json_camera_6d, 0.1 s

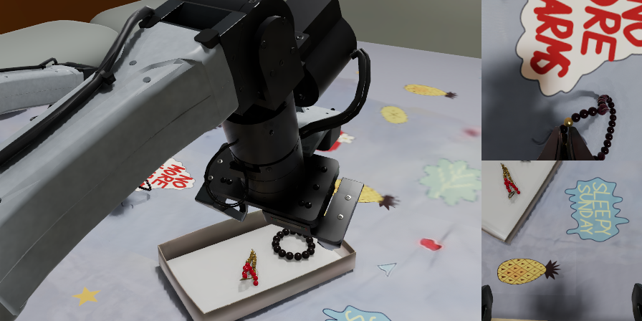R 45 64 503, 19 58 79, 89 24 -39, 97. L -238 19 1021, 11 63 77, 95 15 -26, 6. Camera 852, 0 -87 -49
{"right": {"position": [0.045, 0.064, 0.503], "rotation": [0.423, -0.775, 0.470, 0.886, 0.244, -0.395], "gripper": 0.097}, "left": {"position": [-0.238, 0.019, 1.021], "rotation": [0.282, -0.759, 0.587, 0.953, 0.152, -0.262], "gripper": 0.006}}

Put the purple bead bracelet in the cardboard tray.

{"right": {"position": [0.045, 0.064, 0.503], "rotation": [0.423, -0.775, 0.470, 0.886, 0.244, -0.395], "gripper": 0.098}, "left": {"position": [-0.193, 0.020, 0.946], "rotation": [0.405, -0.768, 0.496, 0.894, 0.217, -0.393], "gripper": 0.000}}
